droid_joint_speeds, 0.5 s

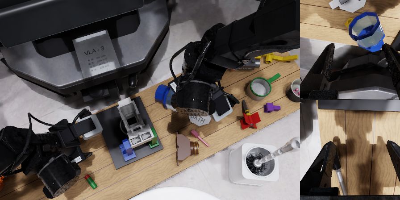R joints 28 122 -52 -21 3 -76, 227 -102 203, -15 37 -92, 98 14 -10, 66. L joints -35 106 -41 -8 26 -42, 215 188 276, -5 9 -99, 23 -97 -10, 63. Camera 427 4 912, -33 12 -94, 34 94 0

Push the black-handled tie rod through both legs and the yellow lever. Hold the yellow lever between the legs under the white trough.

[0.44, 0.18, 0.07, 0.11, -1.31, 0.13, 0.31, 1.03, 0.00, 0.17, -0.14, -0.76, 0.40, 0.36]
